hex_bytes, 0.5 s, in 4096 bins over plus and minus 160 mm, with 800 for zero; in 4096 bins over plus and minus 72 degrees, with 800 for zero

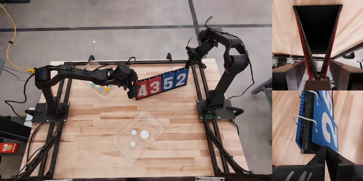R 310 812 575, -54 79 -28, -35 10 93, 0. L 0 815 448, 72 66 22, -29 0 96, 42. Camera 931, -1 90 45, 100 1 0

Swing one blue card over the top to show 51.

8117FD808802807B50FFF8038037FC800800800FFF
